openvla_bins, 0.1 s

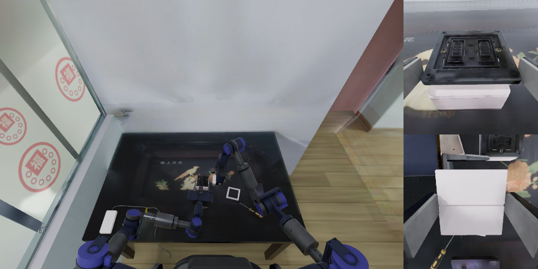R 99 278 1234, -12 66 74, 9 -74 67, 59. L 3 352 1358, 10 -43 90, 99 6 -8, 84. Camera 1316, -3 -67 -74

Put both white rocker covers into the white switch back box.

128 128 128 128 128 128 128 128 128 129 128 128 128 194
